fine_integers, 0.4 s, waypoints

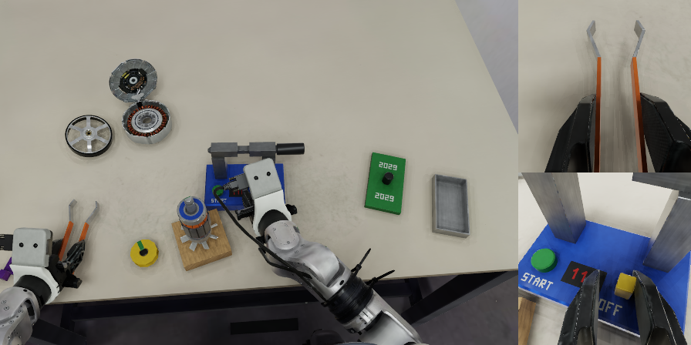R 392 -45 37, 89 8 -45, 10 -100 1, 26. L 366 273 37, 78 -30 -55, -35 -94 2, 30. Camera 60 31 687, 48 -12 -87, -25 -97 0
39154,-4465,3655,-26334,-1412,-16301,2642,36582,27338,3706,25715,-4435,13864,3023

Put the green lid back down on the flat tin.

37491,-5540,5956,-26200,-1446,-16349,3580,36528,28426,936,26289,-4124,13738,2758
